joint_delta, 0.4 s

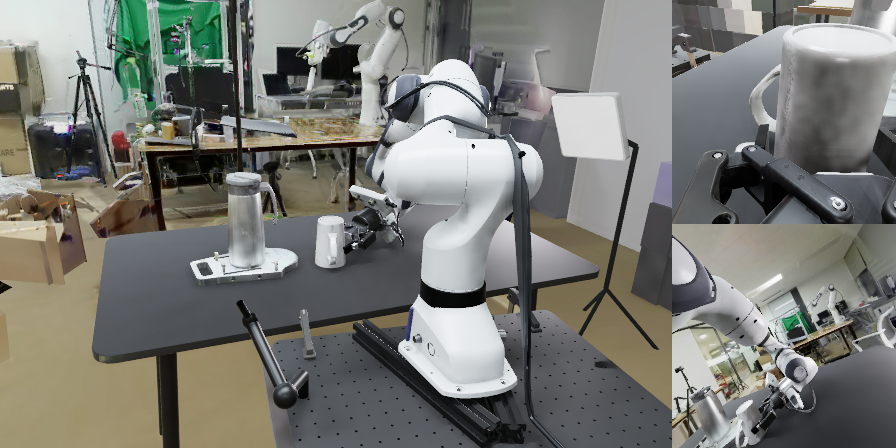R joints -18 62 8 -83 41 84 29, 515 98 47, -48 83 -27, 87 50 0, 88. Camera -774 403 587, 91 -22 -34, -23 -97 2

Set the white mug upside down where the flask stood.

R476540490615492407530499
